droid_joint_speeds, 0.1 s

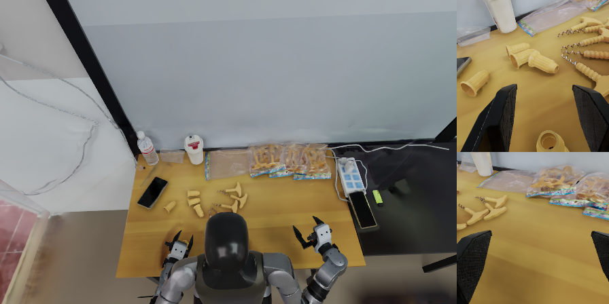R joints 22 -20 -67 -36 30 41 73, 170 -277 181, 89 38 -26, 39 -92 -2, 82. L joints 49 35 1 -30 -11 -21 -6, 170 175 90, 93 -28 -23, -33 -92 -22, 45. Camera -163 -10 1152, 57 1 -82, -2 -100 -2

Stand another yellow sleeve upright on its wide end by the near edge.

[0.00, 0.00, 0.00, 0.00, 0.00, 0.00, 0.00, 0.00, -0.10, 0.18, 0.10, -0.06, 0.05, 0.14, -0.08, 0.44]
